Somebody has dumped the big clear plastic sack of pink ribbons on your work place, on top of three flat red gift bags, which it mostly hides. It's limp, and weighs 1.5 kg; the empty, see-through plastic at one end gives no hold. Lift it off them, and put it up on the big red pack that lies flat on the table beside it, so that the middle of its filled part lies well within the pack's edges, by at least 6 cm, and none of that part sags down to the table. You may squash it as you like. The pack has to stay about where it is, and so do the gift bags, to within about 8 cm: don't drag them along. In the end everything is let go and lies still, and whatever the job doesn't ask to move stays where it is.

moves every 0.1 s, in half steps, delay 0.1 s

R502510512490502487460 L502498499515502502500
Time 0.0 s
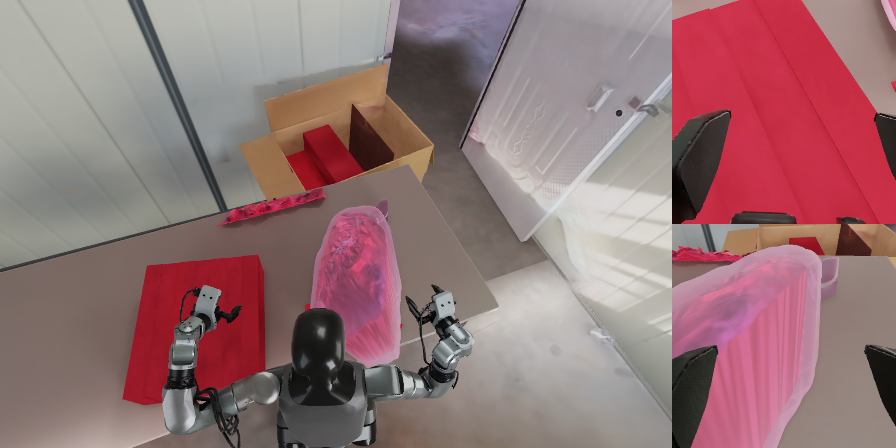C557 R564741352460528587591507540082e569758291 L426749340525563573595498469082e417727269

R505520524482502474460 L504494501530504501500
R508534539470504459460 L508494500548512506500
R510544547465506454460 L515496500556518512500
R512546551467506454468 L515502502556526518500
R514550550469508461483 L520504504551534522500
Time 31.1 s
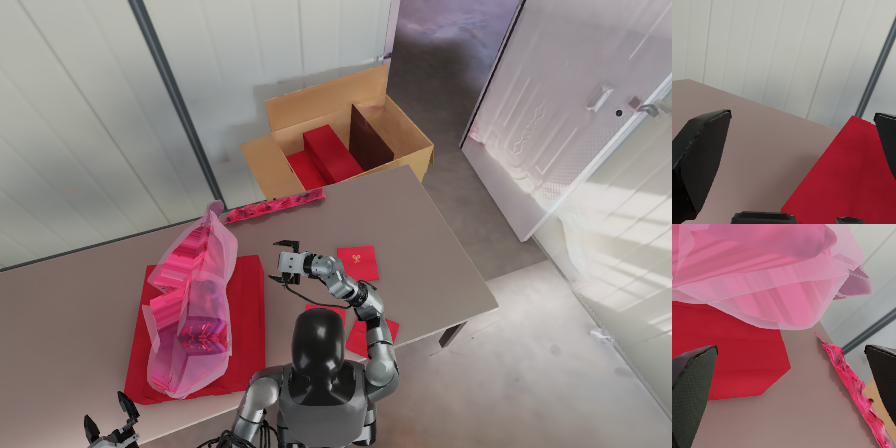C557 R456722367410534528513459590082e526734336 L366743278439480576578474556082e437750247

hold
hold
hold
hold
hold
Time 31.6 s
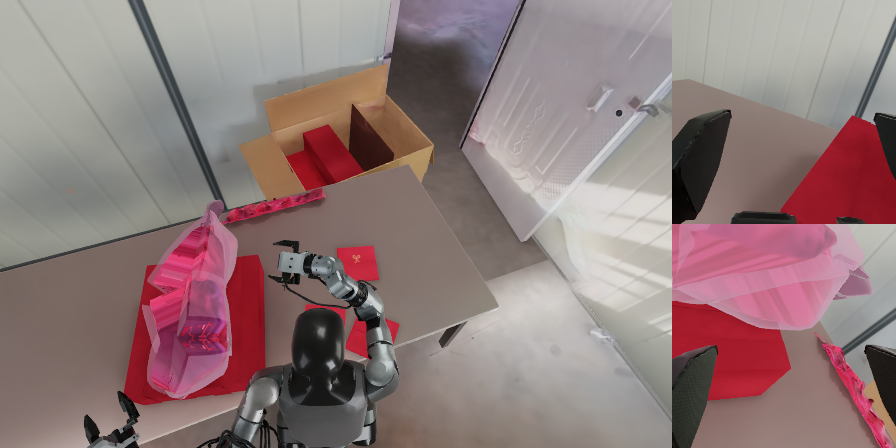C557 R456722367410534528513459590082e526735336 L366743278439480576578474556082e437750247

done
